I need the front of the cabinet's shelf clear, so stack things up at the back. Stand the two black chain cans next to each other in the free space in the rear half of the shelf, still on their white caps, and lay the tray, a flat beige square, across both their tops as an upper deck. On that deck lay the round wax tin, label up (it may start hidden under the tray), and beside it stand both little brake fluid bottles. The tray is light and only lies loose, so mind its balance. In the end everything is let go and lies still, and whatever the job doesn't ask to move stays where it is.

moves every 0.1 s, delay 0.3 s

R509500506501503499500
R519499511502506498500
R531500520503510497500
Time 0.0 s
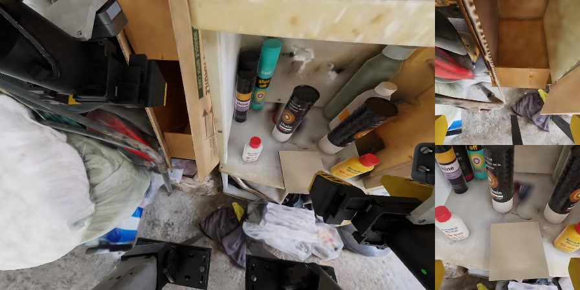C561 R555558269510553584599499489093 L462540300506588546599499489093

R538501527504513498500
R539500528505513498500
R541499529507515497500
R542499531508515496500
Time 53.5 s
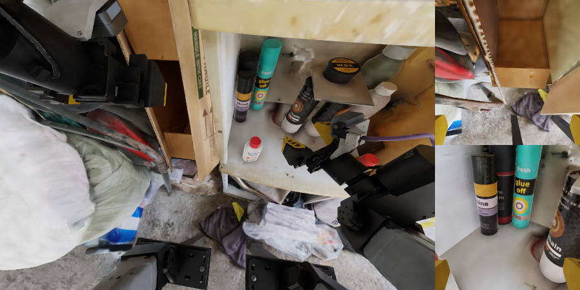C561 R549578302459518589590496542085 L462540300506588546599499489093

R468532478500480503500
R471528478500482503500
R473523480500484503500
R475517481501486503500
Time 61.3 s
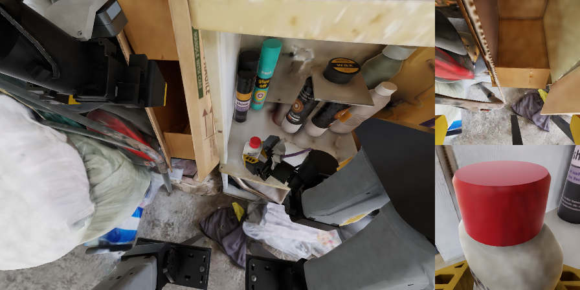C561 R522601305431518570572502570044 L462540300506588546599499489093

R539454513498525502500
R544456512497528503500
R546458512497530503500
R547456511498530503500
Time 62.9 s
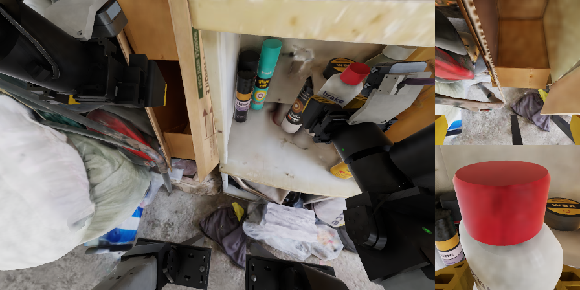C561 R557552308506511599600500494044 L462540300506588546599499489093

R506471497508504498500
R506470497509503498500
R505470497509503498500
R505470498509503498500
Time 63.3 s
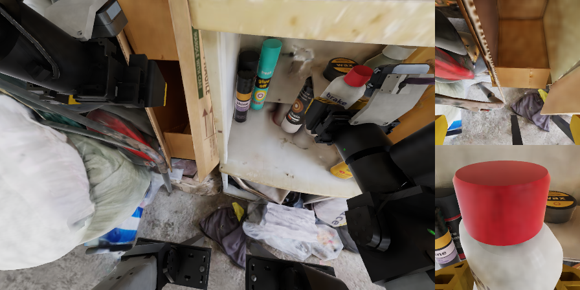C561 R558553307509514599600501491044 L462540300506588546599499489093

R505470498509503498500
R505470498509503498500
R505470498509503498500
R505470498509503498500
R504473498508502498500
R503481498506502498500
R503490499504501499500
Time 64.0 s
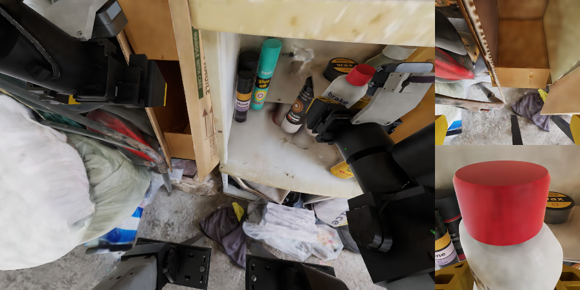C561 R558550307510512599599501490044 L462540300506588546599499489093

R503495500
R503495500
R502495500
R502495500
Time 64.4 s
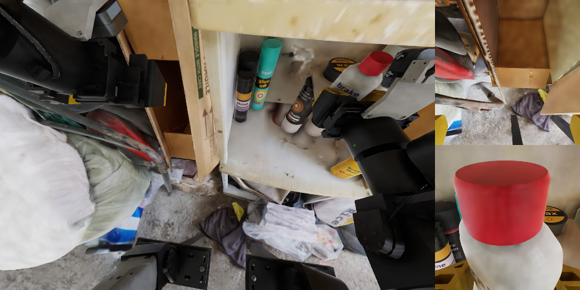C561 R559547307512508599599501488044 L462540300506588546599499489093

R502495500
R502495500
R502495500
R502495500
R502495500
R501495500
R500496500
R500497500
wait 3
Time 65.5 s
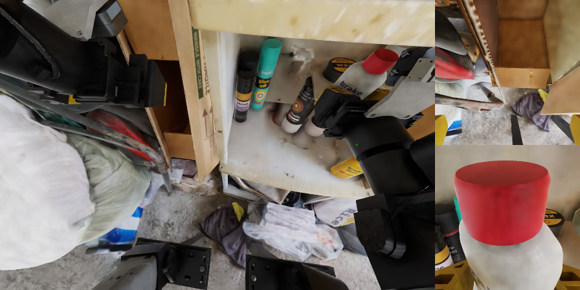C561 R559546307512507599599500488044 L462540300506588546599499489093

hold
R505501506500505500500
R510503512499510500500
R516503522498517500500
R520502531498523501500
R521498535501526500500
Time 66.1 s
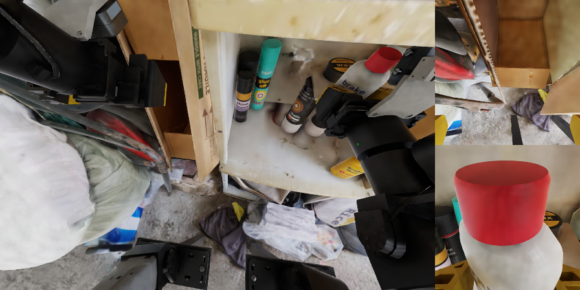C561 R561545307516506599599500484044 L462540300506588546599499489093

R523496535505529499500
R521498532504527499500
R518501531502524500500
R513507521496517502500
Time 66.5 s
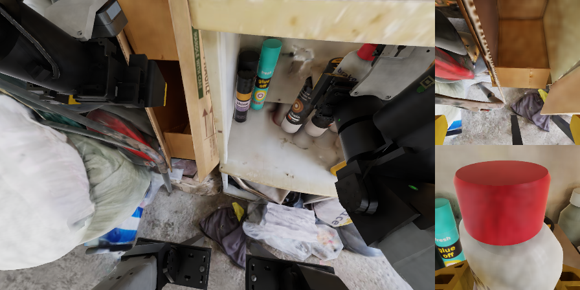C561 R565547320537508593593499463044 L462540300506588546599499489093

R508516513491511503500
R504521506490506504500
R501528504488503504500
R498535503486501503500
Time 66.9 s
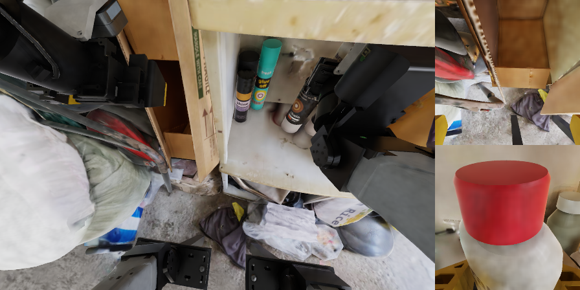C561 R568546327550507586587501450044 L462540300506588546599499489093

R498536502487501502500
R497535502488500501500
R497534501488500501500
R497532500489500501515
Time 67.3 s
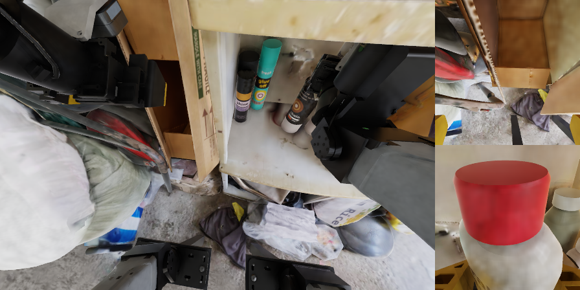C561 R569548328551512585585501448044 L462540300506588546599499489093

R497530499489500501515
R497529499490500501510
R497529499490500501500
R497529500490500501500
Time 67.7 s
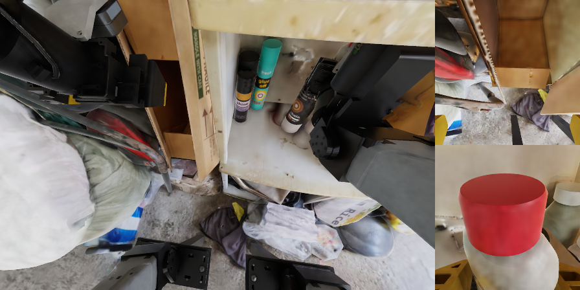C561 R569549328551513585585500448058 L462540300506588546599499489093

R497529500490500501500
R495527494490501500500
R493524488490502499500
R487522476492502498500
R481521466494502497500
R482523460494503497500
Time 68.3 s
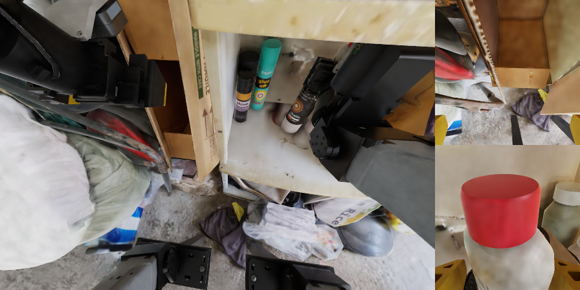C561 R569549327552513584585500447058 L462540300506588546599499489093

R486524462495505497500
R495534462494511498508
R500544461492516500508
R504545465492516500500
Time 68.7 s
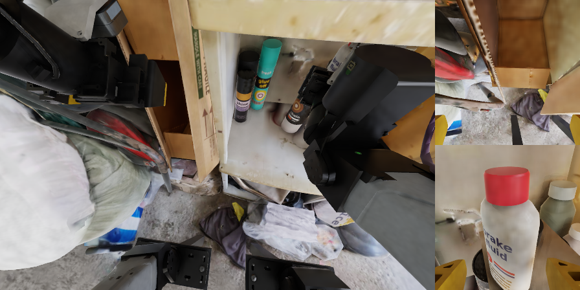C561 R563549317554509584584501446060 L462540300506588546599499489093

R508548466491518501507
R512550466491520501507
R511549469491519501500
R513553469490520501507
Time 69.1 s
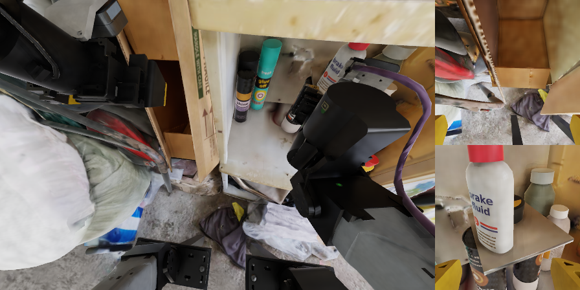C561 R563556309563510577577501437069 L462540300506588546599499489093

R515558469488522500507
R513554472488518500500
R515553470488519499500
R517552467489520499500
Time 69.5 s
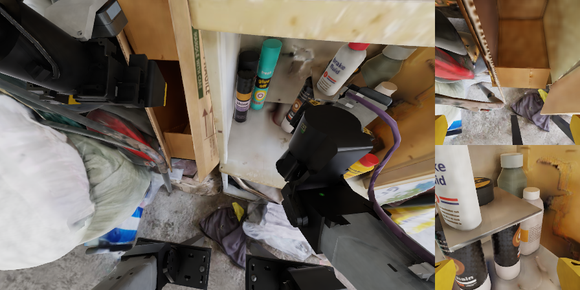C561 R566564302575512564565504424078 L462540300506588546599499489093

R516549469489518498500
R517551466488520498500
R519550464489521497500
R517545466489519497500
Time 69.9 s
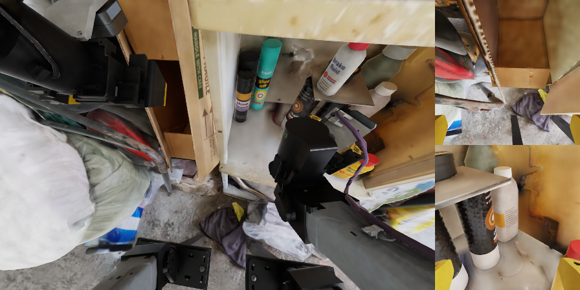C561 R570575297585515551551502414078 L462540300506588546599499489093

R517543465489518496500
R515538466490516496500
R514538466489515496500
R512534467488513496500
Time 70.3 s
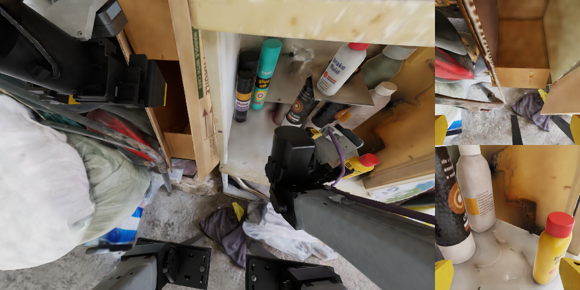C561 R574584293592516537537503407078 L462540300506588546599499489093

R510530469488511496500
R509527471488509496500
R508525473487508496500
R507523474487507496500
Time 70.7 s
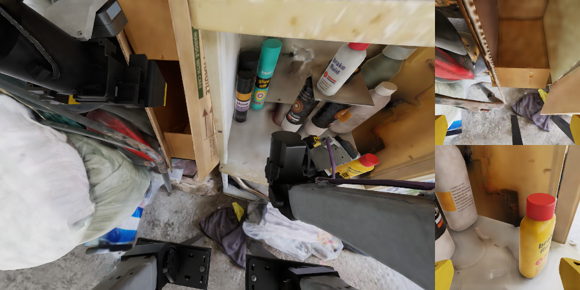C561 R577590289595516527526504404078 L462540300506588546599499489093

R506523474486507496500
R505522475486506496500
R505521475486506496500
R505520476487507497500
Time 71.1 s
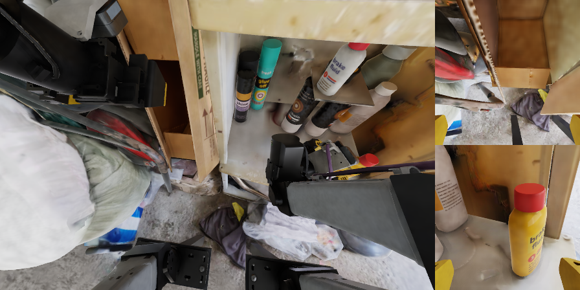C561 R579593287596515522521506402078 L462540300506588546599499489093

R504518477486506497500
R503517478485505497500
R502516479483504496500
R502516480482503496500
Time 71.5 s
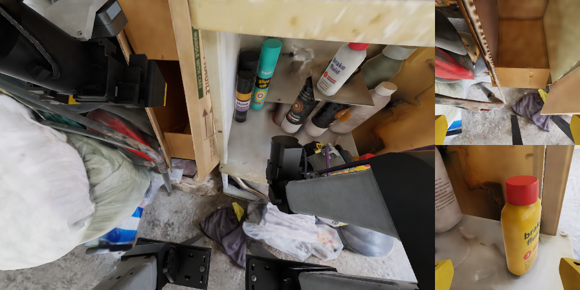C561 R579595286597515519518509402078 L462540300506588546599499489093

R502515480482503496500
R502514480483503497500
R502514480483503497500
R502514480482503497500
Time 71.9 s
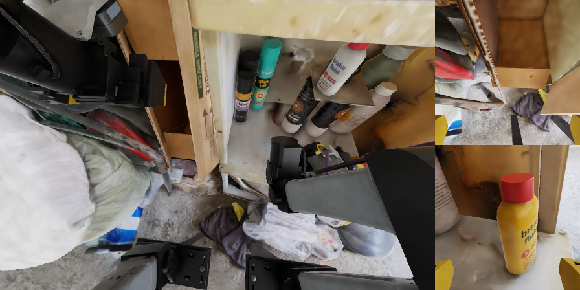C561 R579595286597514519518509402078 L462540300506588546599499489093

R502514480482503496500
R502514480482503496500
R502514480482503496500
R502514480482503497500
R502514480482503497500
R501513482483502497500
R501512483484502497500
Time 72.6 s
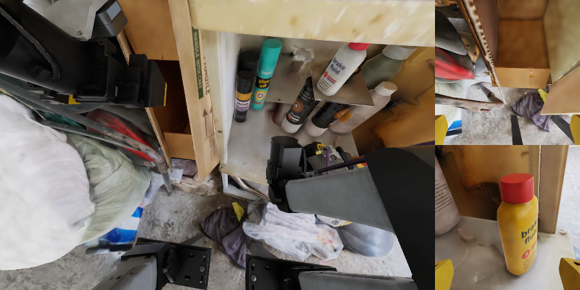C561 R580595286597514518517509402078 L462540300506588546599499489093

R501512483484502497500
R501512483485502497500
R501512484485502498500
R501512484485501498500
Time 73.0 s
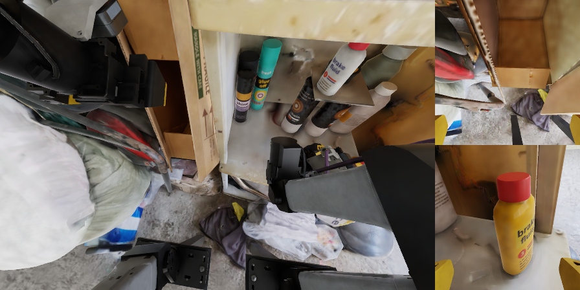C561 R580596285598514517516507402078 L462540300506588546599499489093

R501511484485501498500
R501511484486501498500
R501511484486501498500
R501511484486501498500
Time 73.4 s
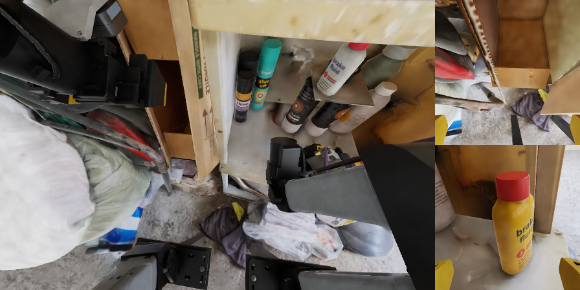C561 R580596285598514517516507402078 L462540300506588546599499489093

R501511484486501498500
R501511484486501498500
R503512491487499499500
R505511499489497501500
R512513502490496501500
R517515504489495502500
R521517501488495502500
R523515501489494501500
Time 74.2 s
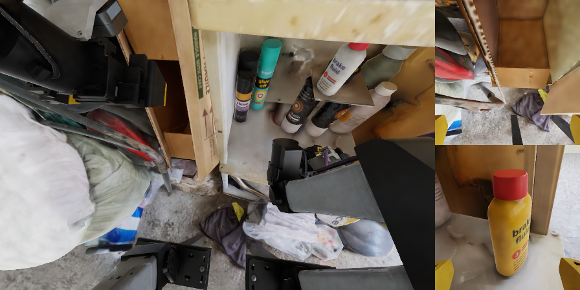C561 R582597285598514516516503401078 L462540300506588546599499489093

R522512503492494501500
R522511507493494501500
R516507509495494501500
R511507509496494502500
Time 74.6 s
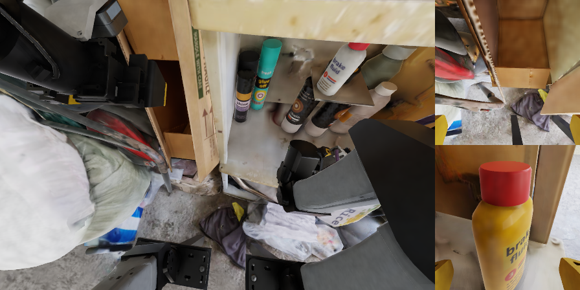C561 R592601283598515513514496401078 L462540300506588546599499489093

R504506509496495502500
R501507508496495502500
R499508507496495502494
R498508505495496502494
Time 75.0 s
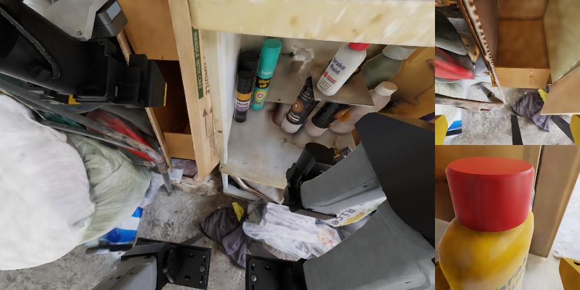C561 R596601284598515514515495401078 L462540300506588546599499489093

R498508504495496502488
R498509504495496502488
R498509504495496502488
R498509504495497502488
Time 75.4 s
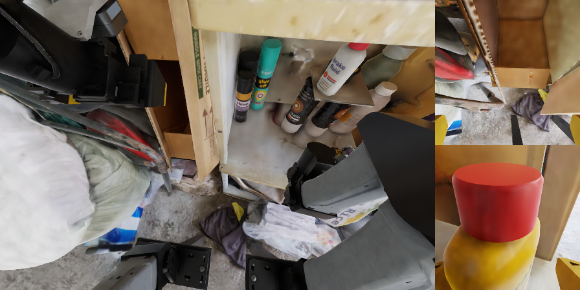C561 R596601284598515515515496401069 L462540300506588546599499489093

R498509504495497502488
R498509504495497502488
R498509503495497502488
R498509503495497502488
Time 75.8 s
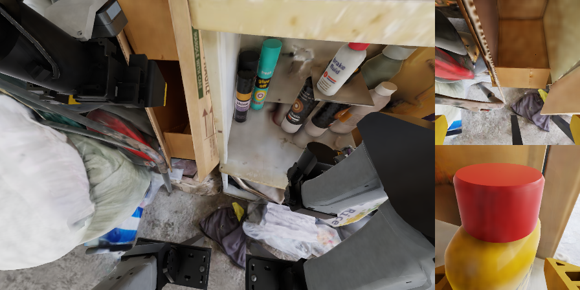C561 R596600285598515515516496401050 L462540300506588546599499489093

R498509502495497502488
R498509502495497502488
R498509502495497502494
R498509502495497502494
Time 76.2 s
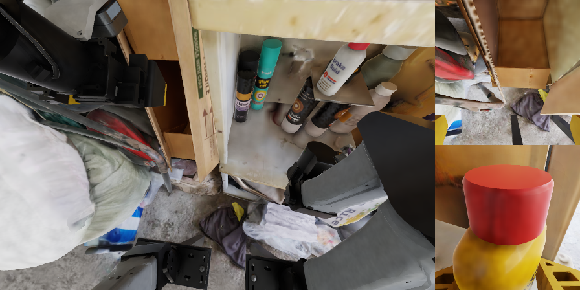C561 R596600285598515515516496401040 L462540300506588546599499489093

R498502503494497502494
R498495503493496502504
R498482508493489503500
R499471513494482504500
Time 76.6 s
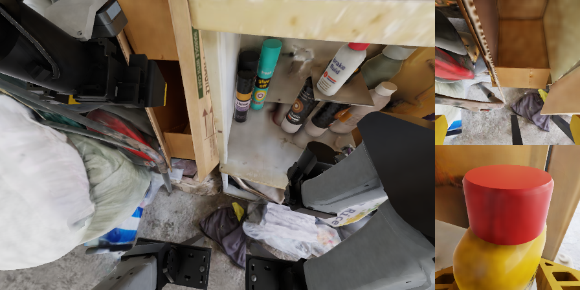C561 R596600285598515515516496401040 L462540300506588546599499489093

R500462516499477503500
R500463518500474502500
R497469519499471502500
R494471520499469501500
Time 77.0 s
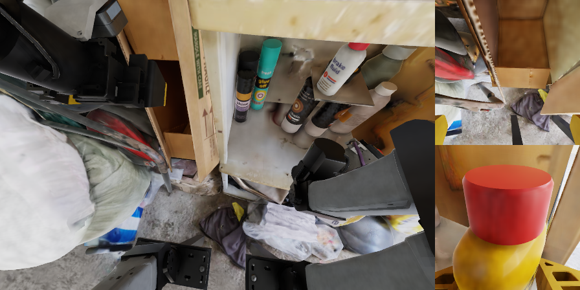C561 R597593288595518527528494404040 L462540300506588546599499489093

R491469520501468500500
R489467521503467499500
R486465520503467498500
R484462520504466498500
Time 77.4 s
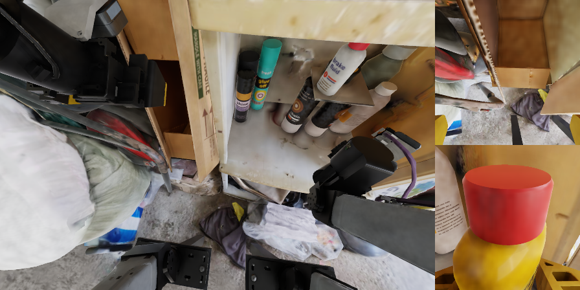C561 R599583292585519549551496414040 L462540300506588546599499489093

R480458520505466497500
R479453520507466496500
R476448519509466495500
R474446516510466495500
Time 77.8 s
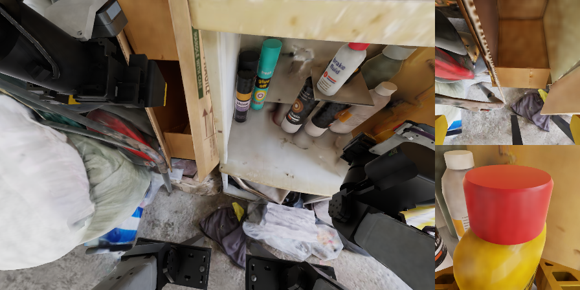C561 R598576295566521572574498433040 L462540300506588546599499489093

R473444512510467494500
R472443510511468494500
R472443507512469494500
R472443505513470495500
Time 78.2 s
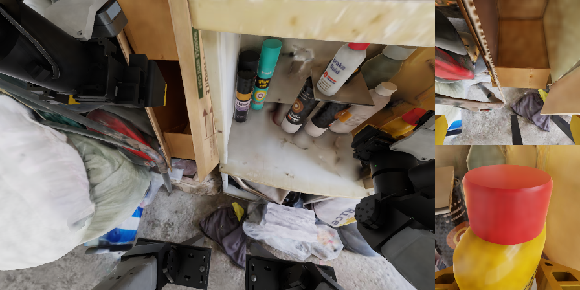C561 R595567298544517588589502455040 L462540300506588546599499489093

R473445504513472494500
R475445504514474493500
R478452503512479494500
R482460502511484495500
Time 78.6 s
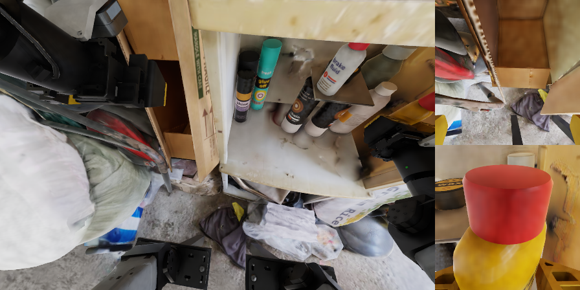C561 R591557300522510597597504478040 L462540300506588546599499489093

R487468502509489496500
R491472501508493496500
R494474501507496496500
R496473500507497495500
